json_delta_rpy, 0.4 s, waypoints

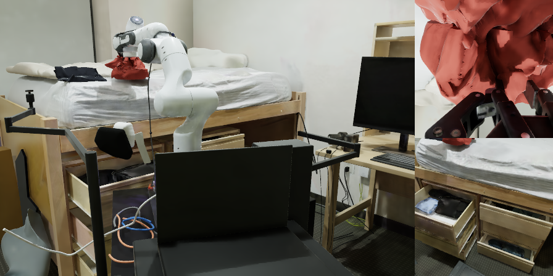R 906 188 120, 80 16 -58, -20 98 -1, 30. Camera -1263 260 133, 94 -25 -24, -26 -97 0

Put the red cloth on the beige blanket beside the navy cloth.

{"arm": {"position": {"x": 5.7, "y": -1.6, "z": -2.5}, "rotation": {"roll": 0.5, "pitch": -0.2, "yaw": -0.3}, "grip": 0.00}}
